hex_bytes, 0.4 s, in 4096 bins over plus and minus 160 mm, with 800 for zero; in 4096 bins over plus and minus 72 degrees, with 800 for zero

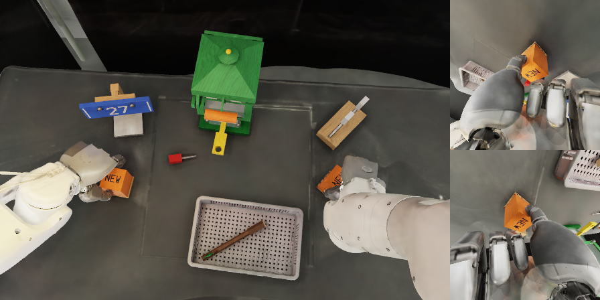R 254 890 205, 0 100 0, -67 0 -74, 46, tips -52 -67 200, -51 -125 201, -25 -77 96, -5 -80 91, 13 -87 82. L -255 891 213, 0 100 0, 21 0 98, 46, tips -49 68 198, -49 126 198, -25 77 98, -4 79 93, 14 85 83. Camera 950, 0 95 30, 100 0 0

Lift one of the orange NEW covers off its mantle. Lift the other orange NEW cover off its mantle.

7FB7FC7B2800800800A7B8008008008008008008008008008008008008008008007FF7FD7BB800800800A6C800800800800800800800800800800800800800800800
